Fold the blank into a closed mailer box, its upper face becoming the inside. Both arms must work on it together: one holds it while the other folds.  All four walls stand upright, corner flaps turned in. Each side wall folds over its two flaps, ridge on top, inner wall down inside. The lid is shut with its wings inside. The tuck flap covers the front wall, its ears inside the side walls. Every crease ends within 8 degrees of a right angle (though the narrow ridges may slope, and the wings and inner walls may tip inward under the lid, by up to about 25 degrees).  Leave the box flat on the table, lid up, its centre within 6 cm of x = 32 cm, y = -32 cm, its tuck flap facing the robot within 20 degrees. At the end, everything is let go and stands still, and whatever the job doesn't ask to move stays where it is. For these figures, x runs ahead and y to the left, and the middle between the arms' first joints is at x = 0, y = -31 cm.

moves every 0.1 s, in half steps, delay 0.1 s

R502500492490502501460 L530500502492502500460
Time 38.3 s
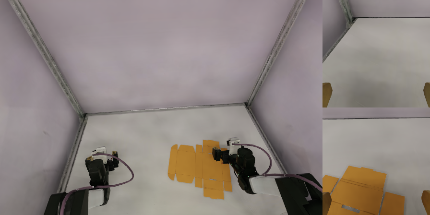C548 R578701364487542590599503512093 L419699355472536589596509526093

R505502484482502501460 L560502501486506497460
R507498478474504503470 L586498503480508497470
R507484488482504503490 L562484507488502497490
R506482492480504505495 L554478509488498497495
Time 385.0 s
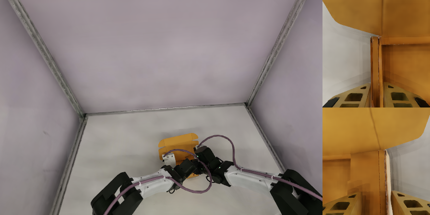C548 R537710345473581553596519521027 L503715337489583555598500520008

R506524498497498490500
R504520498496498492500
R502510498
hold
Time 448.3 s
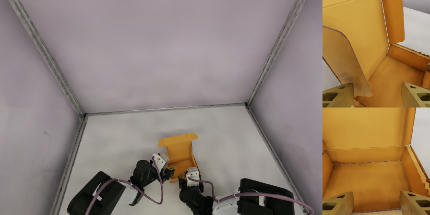C548 R526709333487538591599500514046 L507702342574532558564490424046

R506510496496500494500 L500506500
R506512496496500494500 L500508500
R506510496496500494500 L500506500
R506512496496500494500
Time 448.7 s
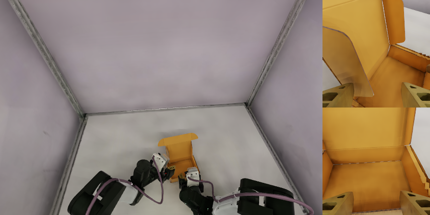C548 R526709333487538591599500514046 L507702343574532559564490424046

R506512496496500494500
R506510496496500494500
R506512496496500494500
R506504496496500494500 L496500498
R506498496496500494500 L490500495
R504490496496500494500 L480498493
R504484496496500494500 L469496488
R504484494502500496480 L453490471498510498540
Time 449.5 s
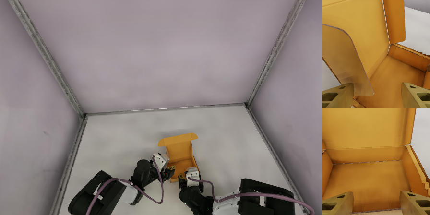C548 R526709333487539591599500515046 L507702343574533558564489424046

R500486494510500499480 L440480459498520494540
R502486498512502499489 L436468456501536490523
R504486500510502499500 L444466455501550488500
R504492502508502498500 L463478474499560488500
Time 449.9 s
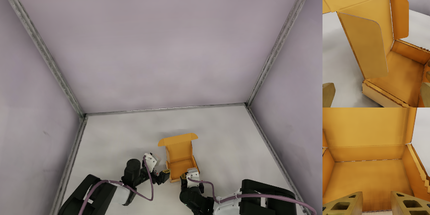C548 R526709332486539591599500516027 L497700342578531555561486422087

R504498502508502496500 L480484493497568486500
R504502500508502496500 L497482516499572484500
R504502500506502496500 L499498518493572484500
R504504498 L524510495489558487500
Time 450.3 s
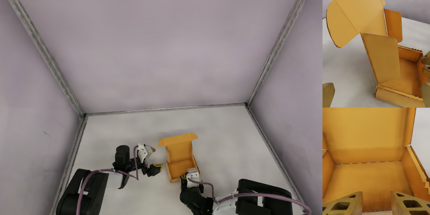C548 R526709333486536592599500515027 L492696349590525535539485409087

R504506496 L543512476487542489500
R504508496 L540512464486528491500
R504510494 L542506468490520493500
R504512494 L535502480492514496500
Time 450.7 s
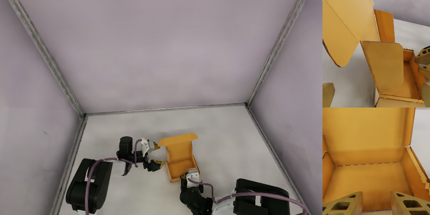C548 R526709333487535593599501514027 L496697351595523520524482404087

R504512494 L535500486494510496500
R506512492 L533498490496506496500
R506512492 L526500493496504498500
R506512492498498494500 L520500497
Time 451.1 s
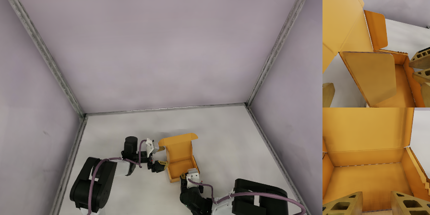C548 R526709333487534593599501514027 L502697350596522514519480404087

R506512492498498494500 L516502501
R507512490498498494500 L516502501
R507512490498500494500 L518504501
R507512490496500494500 L514502499
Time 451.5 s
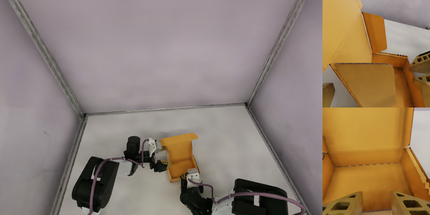C548 R526709333487533593599501514027 L505697350597522514518479404087

R507512490496498494500 L508502498
R507512488496498494500
R507512488496500494500
R507512488496498494500
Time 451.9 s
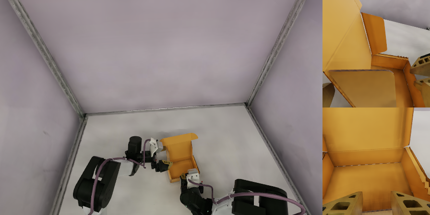C548 R526709333487533593599501514027 L506697350597522514519479404087

R507512490496498494500
R507512490496498494500
R507512490496498494500
R507512490496498494500
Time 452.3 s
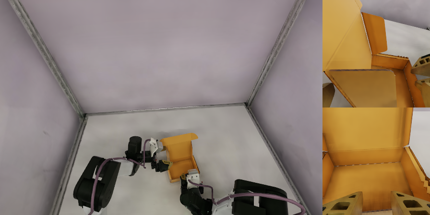C548 R526709333487533593599501513027 L506697350596522514519479404087

R506512492496498494500
R506512492496498494500
R506512492496498494500
R506512492496498494500
R506512492496498494500
R506512492496498494500
R506512492496498494500
R506512492496498494500
R506512492496498494500
R506512492496498494500 L501494488500500498500
R506512492496498494500 L499490480500498498500
R506512492496498494500 L499490476
R506512492496498494500 L499488474
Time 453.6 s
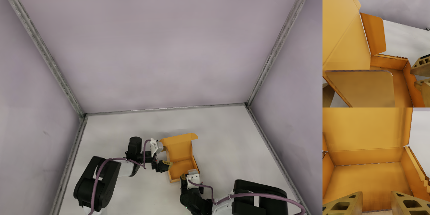C548 R526709332487533594599501513027 L507697349597522513518478404087

R506512492496498494500 L499478480506498500500
R506512492496498494500 L499472482510498501500
R506512492496498494500 L497472480518500501500
R506512492496498494500 L497476478526502503500
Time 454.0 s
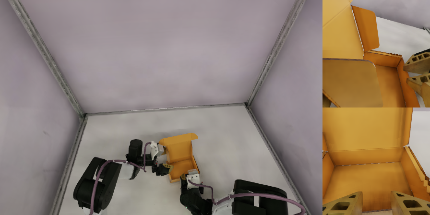C548 R526709332487533594599501513027 L507698345597522512517476404087

R506512492496498494500 L495482474532506504500
R506512492496498494500 L496484472538508504500
R506512492496498494500 L498486470536508504500
R506512492496498494500 L498484468532508502500
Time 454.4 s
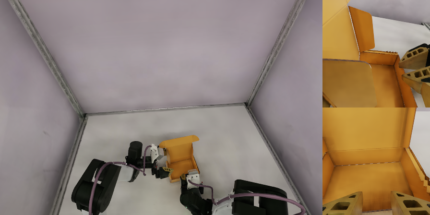C548 R526709332487533594599501513027 L507698342597522511514486402087

R506512492496498494500 L500482470526508501500
R506512492496498494500 L500480472520506503500
R506512492496498494500 L499480480516504501500
R506512492496498494500 L497482478510504505500
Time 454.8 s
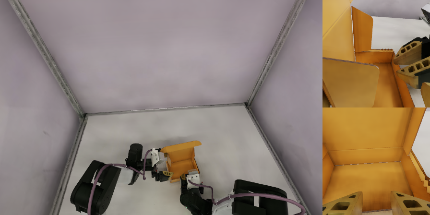C548 R526709332487533594599501513027 L508698339597522510511494401087

R506512492496498494500 L495488476506504508500
R506512492496498494500 L495490474504504508500
R506512492496498494500 L495492474503502510500
R506512492496498494500 L495498478501500510500
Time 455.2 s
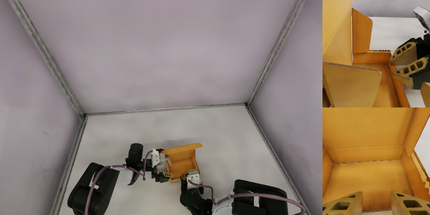C548 R526709332487533594599501513027 L508697337597524508509497400087

R506512492496498494500 L495500480501500510500
R506512492496498494500 L495502484502498508500
R506512492496498494500 L493500488502496508500
R506512492496498494500 L493498490502496506500
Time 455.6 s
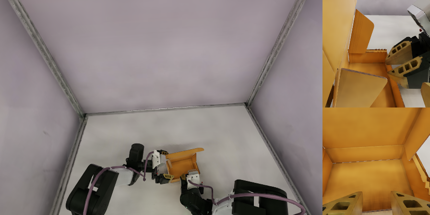C548 R526709332487533594599501513027 L508697335596525506507497400087

R506512492496498494500 L492498492502496506500
R506512492496498494500 L492498492502496506500
R506512492496498494500 L492498494
R506512492496498494500 L496500496
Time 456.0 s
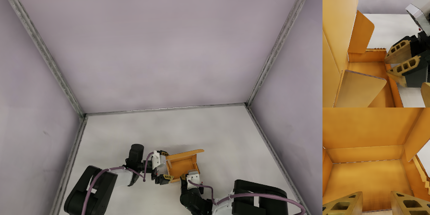C548 R526709332487533594599501513027 L508697335596527507508498400087

R506512492496498494500 L498502498
R506512492496498494500 L498504500
R506512492496498494500
R506512492496498494500
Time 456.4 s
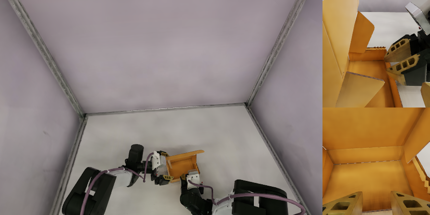C548 R526709332487533594599501513027 L508697334595529508509498400087

R506512492496498494500
R506512492496498494500
R506512494496498494500 L502498492500502498506
R506512494496498494500 L505498486500502496506
R506512494496498494500 L507498482
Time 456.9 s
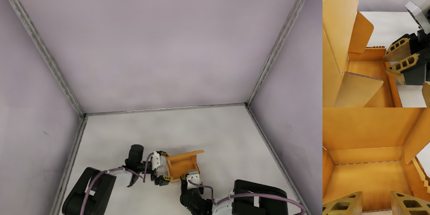C548 R526709332487533594599501513027 L507697334595529508509498400090

R506512494496498494500 L509492486502502494500
R506512494496498494500 L509488490504500496500
R506512492496498494500 L506488494506500496500
R506512492496498494500 L506490492506498502500
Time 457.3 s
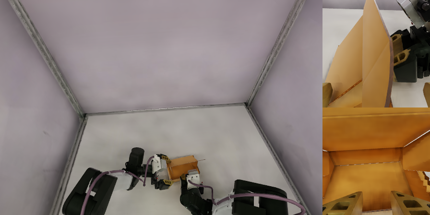C548 R526709332487533594599501513027 L508699330595529506508496400092

R506512494496498494500 L506494492504498506500
R506512492496498494500 L506498492503498510500
R506512494496498494500 L505504490501498514500
R506512494496498494500 L503512488499498518500
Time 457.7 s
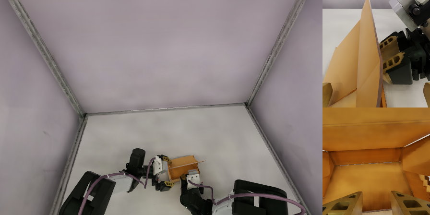C548 R526709332487533594599501513027 L509698328595532507508498400092

R506512492496498494500 L503514490497498520500
R506512494496498494500 L502514492499500520500
R506512494496498494500 L502514496499500520500
R506512494496498494500 L504508502501500518500
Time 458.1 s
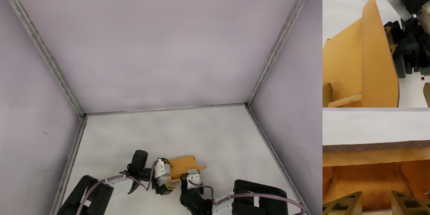C548 R526709332487533594599501513027 L509701325592540506508497400092

R506512492496498494500 L506500506503498514500
R506512494496498494500 L505492510505498510500
R506512494496498494500 L505488512506500504500
R506512494496498494500 L505486514
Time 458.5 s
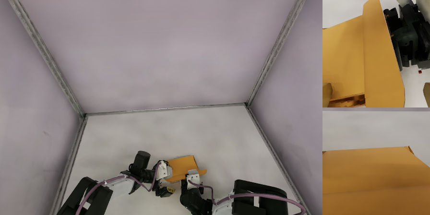C548 R526709332487533594599501513027 L509704323588548505508496400092

R506512494496498494500 L507484516
R506512492496498494500 L507482516
R506512494496498494500 L507484514
R506512494496498494500 L504492508
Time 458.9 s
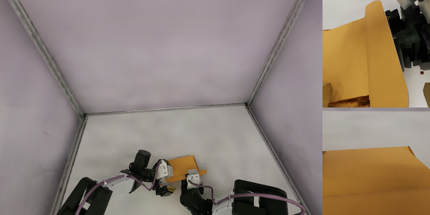C548 R526709332487533594599501513027 L509703324587548506508498400092

R506512492496498494500 L502496504
R506512494496498494500
R506512494496498494500
R506512494496498494500
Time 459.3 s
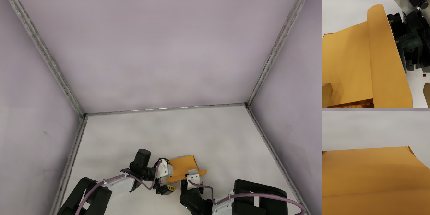C548 R526709332487533594599501513027 L509702325588548507508499400092

R506512492496498494500
R506512492496498494500
R504506496496498494500
R504500496496498494500
R504496496496498494500
R504490496496498494500
R504488494496498494500
R504488494
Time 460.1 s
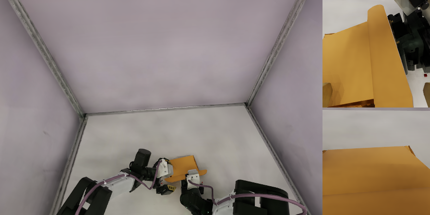C548 R526709332487534593599500514027 L510702325588548507508499400092

R505488488
R507486482
R514484469496500498500
R518482459494500498500
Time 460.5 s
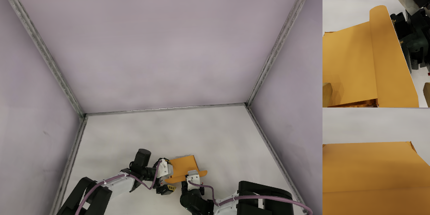C548 R526710330486536592599498516027 L510702325588548507508499400092

R527476449486502499500
R529468443480504501500
R533460440470506502500
R533452442466510506500
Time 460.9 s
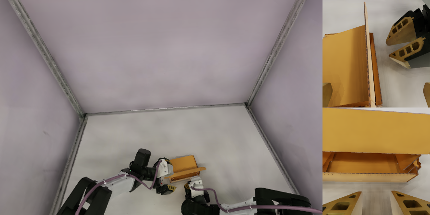C548 R531711321487548587598492519027 L510702325588548507508499400092

R518452463475510511500
R517446479471510510500 L502506498498498502500
R521446489472508508500 L506510496
R510438499475508513500 L506510496
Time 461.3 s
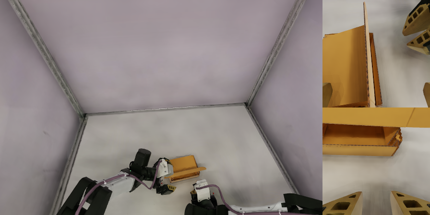C548 R538710313492564576598490519027 L510702325588548507508499400092

R496440508489508517500 L506514492497498510500
R485450509499506516500 L507518488497498516500
R479454513505506518500 L505522486497496522500
R471448518509506523500 L503522488497496524500
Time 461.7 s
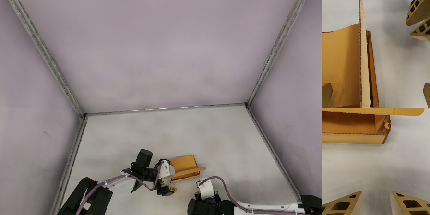C548 R542709311495573568598489519027 L511703324586551506508498400092

R467444522513506525500 L500520494499496524500
R465442524515506527500 L498516496501498522500
R469446522513506525500 L498514498503498520500
R481460519511506517500 L496516496501498518500
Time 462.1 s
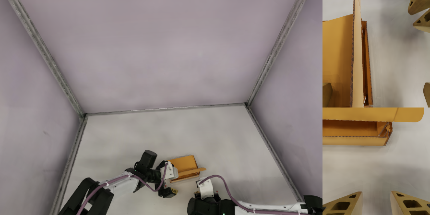C548 R540706311493573568598493518027 L511706323580560505509497400092

R489478513510504509500 L496514496501500516500
R495490510508502504500 L496514498501500516500
R496494506506502502500 L498512500501500512500
R496496504 L500514498502500508500
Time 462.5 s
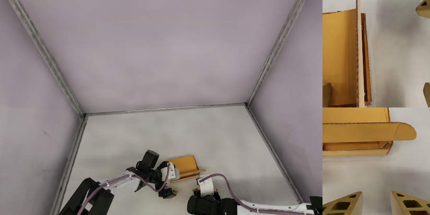C548 R539703313491570571599497516027 L511707322576565506509498400092

L498514496
L500512496
L500512496
L500512496
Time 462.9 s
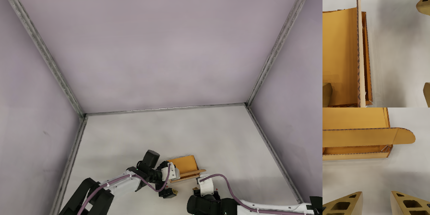C548 R538702313491569572599497515027 L511708322575566506509498400092

R500504498 L500512496
R500504498 L500512496
R500504498 L498510496
R500504498 L498510498
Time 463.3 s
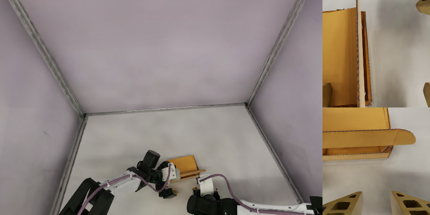C548 R538702313490569572599498515027 L511708322575566506509499400092

R500504498 L498510498
L498508498
R502504500 L498506498
R502504500
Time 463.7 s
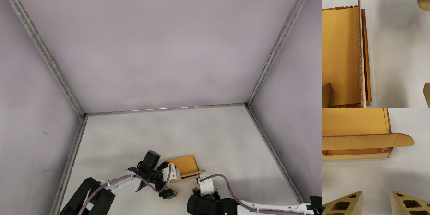C548 R538702313490569572599498515027 L511709322574567506509499400092

hold
R500504498
hold
hold
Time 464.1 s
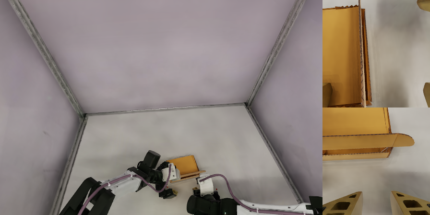C548 R538702313490569572599498515027 L511709322574567506509499400092

hold
hold
R496512508500498500474
R491524518502496500474
R487534525502494500490
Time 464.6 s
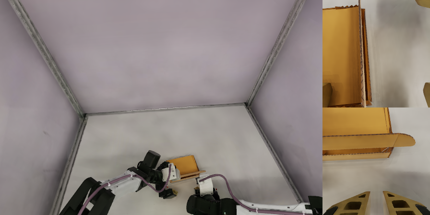C548 R537703314490569572599498515005 L511709322574567506509499400092

R488540529504492500500
R484538529504490502500
R476536529504488504500
R474530533504486504500
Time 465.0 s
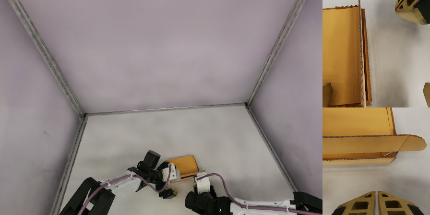C548 R537708318490567574599496516000 L511709322574567506509499400092

R474526533502486504500
R481518525502488504500
R483512519500490504500
R487510517500490502500
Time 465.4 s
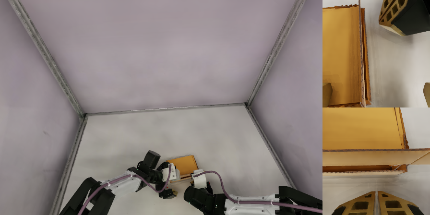C548 R534712323488565575598497519000 L511709322574567506509499400092

R491510512498492502500
R493510510498494500500
R491510510498494502500
R493510510496494502500
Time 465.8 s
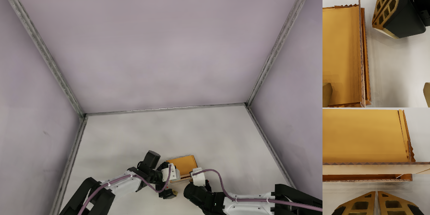C548 R533712326487565575598497520000 L511709322574567506509499400092

R493508512496494502500
R492506508498494502500
R490506505498494502500
R490504503498494502500
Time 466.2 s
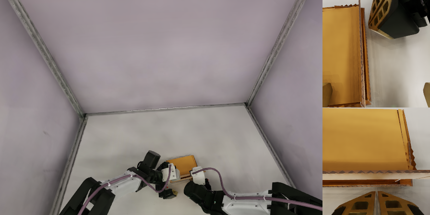C548 R534714327487565575598497520000 L511709322574567506509499400092

R490502503498494502500
R490502503498494504500
R492504506498496504500
R492504506
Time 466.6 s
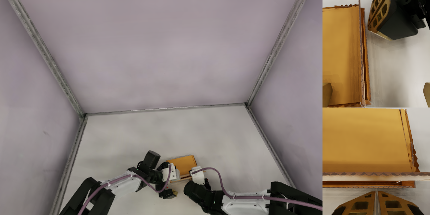C548 R533714328486565574598497521000 L511709322574567506509499400092

R494504504
R494502502
R496502504
R496500504
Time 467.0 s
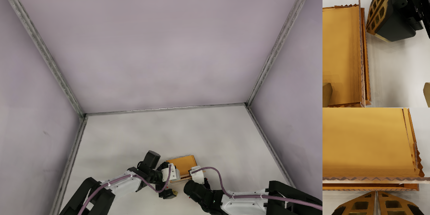C548 R533715328485566574598498521000 L511709322574567506509499400092

R496500502
R496500502
R496500502
hold
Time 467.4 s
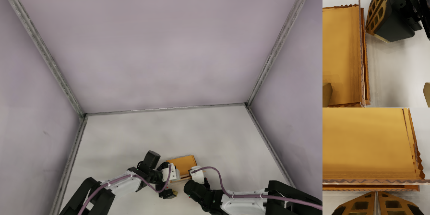C548 R533715328485566574598498522000 L511709322574567506509499400092

hold
hold
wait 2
L498486500
L496472498
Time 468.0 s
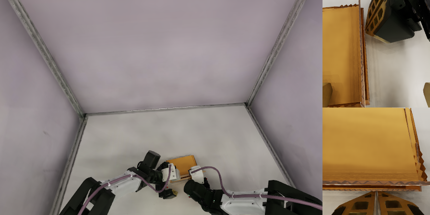C548 R532715328484566574598498522000 L511709322574567506509499400092

L492444500
L492414504
L495392514506500496500
L497388520508500494500
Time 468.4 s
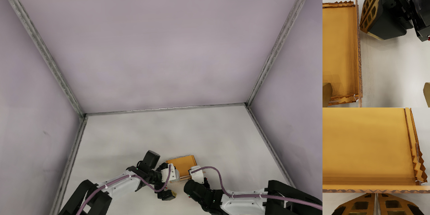C548 R532715328484566574598498522000 L510706320572569503509496400092

L496420544504494498460
L494448566500488504460
L496466574500486506460
L500490582498482508460
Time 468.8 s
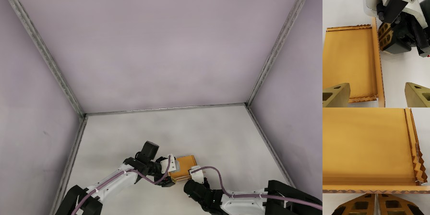C548 R532715328484566574598498522000 L510695327573568507511498401049

L499504586497478512460
L499506584497478512475
L501504592499474512493
L501504590499474512500
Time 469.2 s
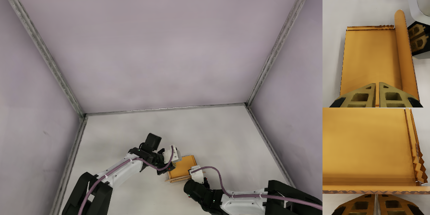C548 R532715328484566574598498522000 L511697337570571509516497401000

L503506586499474512500
L498502566499478510500
L493510548500480508500
L492514536502480506500
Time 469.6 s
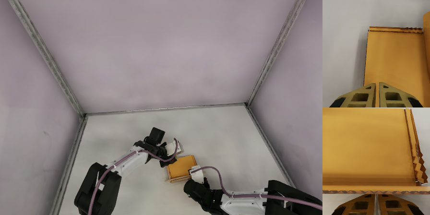C548 R532715328484566574598498522000 L513700348565574514525497403000

L496518534502482506500
L498518534504482504500
L500514532506484504500
L500510530506486502500
